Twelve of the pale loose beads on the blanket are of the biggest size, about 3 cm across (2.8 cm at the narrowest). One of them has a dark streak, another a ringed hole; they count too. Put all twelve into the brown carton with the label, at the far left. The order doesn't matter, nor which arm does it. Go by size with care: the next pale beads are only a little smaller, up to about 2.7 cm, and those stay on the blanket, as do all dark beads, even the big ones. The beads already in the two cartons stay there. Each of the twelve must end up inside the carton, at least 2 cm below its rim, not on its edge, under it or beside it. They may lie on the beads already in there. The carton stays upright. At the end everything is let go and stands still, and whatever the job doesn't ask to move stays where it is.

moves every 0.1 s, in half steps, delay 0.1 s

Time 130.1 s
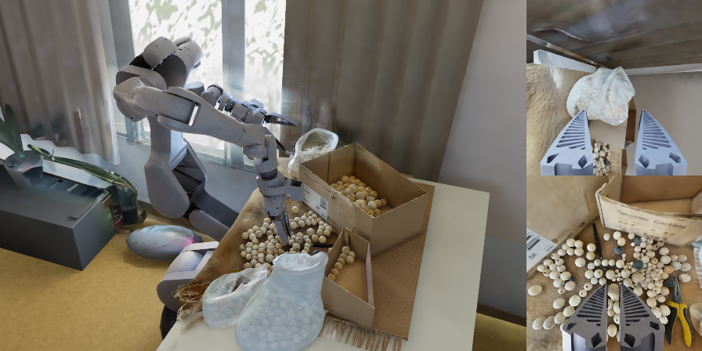C534 R517793592525597491478497403026e440667555 L525765702587538469534407485120e366726744

R546410568501466494500
R554418571499466494500
R556424567497464494500
R558428570498464496500
R558430572498464496500
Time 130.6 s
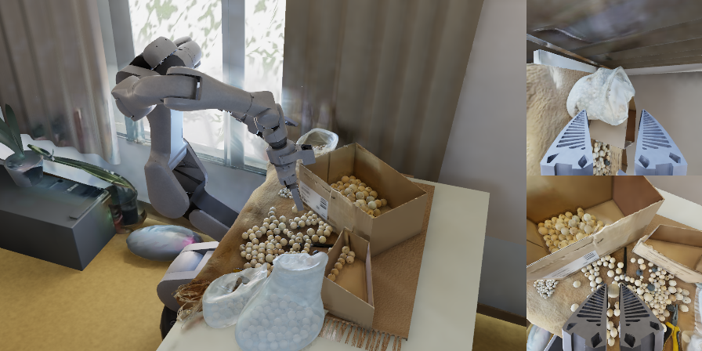C534 R530772609531595499507497400026e445657562 L525765702587538469534407485120e366726744

R558432570497466494500
R556434571496466496500
R558434574498464496500
R556438573498464496500
R550446567498468498500
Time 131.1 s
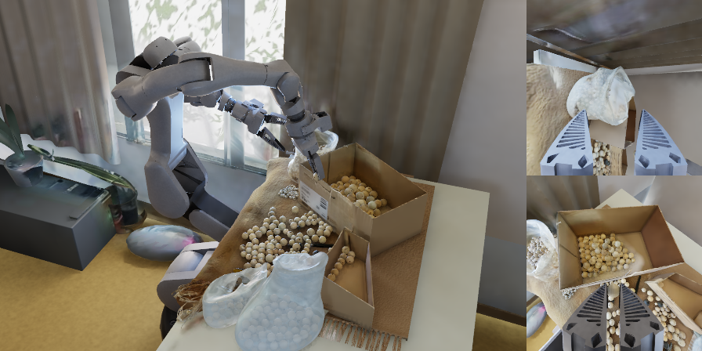C534 R546754628535593508538494408026e455653575 L525765702587538469534407485120e366726744

R546452564498472498500
R525474538498484500500
R501494514
R496500502
R496498504
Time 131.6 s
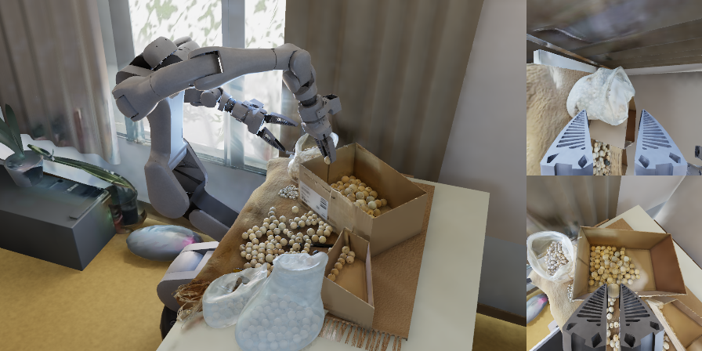C534 R554746637535593513552492415026e462654584 L525765702587538469534407485120e366726744

R496498504
R496498504
R498498504
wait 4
R514524505e510518505
R542584524500494498500e536562523
R566652552498488498500e558612547
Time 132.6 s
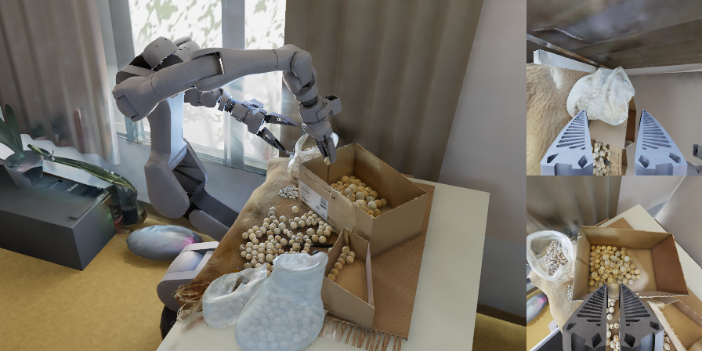C534 R556750638535593513553492415026e464658586 L525765702587538469534407485120e366726744

R557694581500484500500e560644566
R531690595502484500500e544642568
R509636577504488500500e522602548
R498562542504494500500e508548523
R501516512
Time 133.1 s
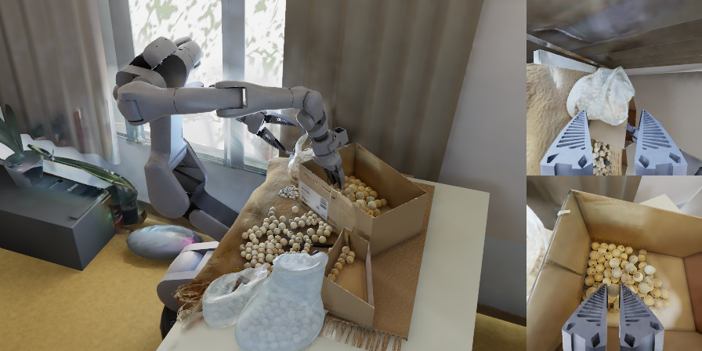C534 R566786654534592516562491422026e474683598 L525765702587538469534407485120e366726744

R504500502
R504500500
R504500500
R504500498
hold
hold
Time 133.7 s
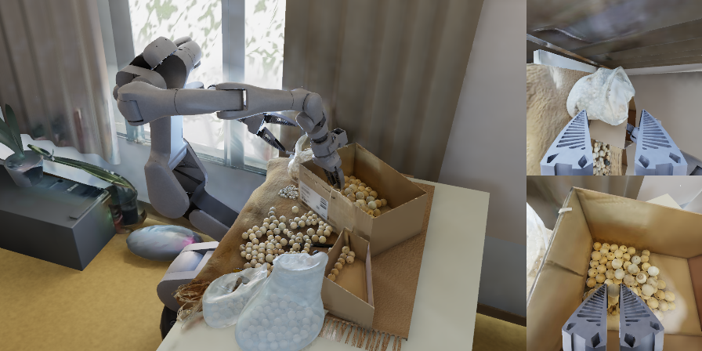C534 R566787655535592517562491422026e474685598 L525765702587538469534407485120e366726744

hold
hold
R500500500500500500514
R500500500500500500505
hold
hold
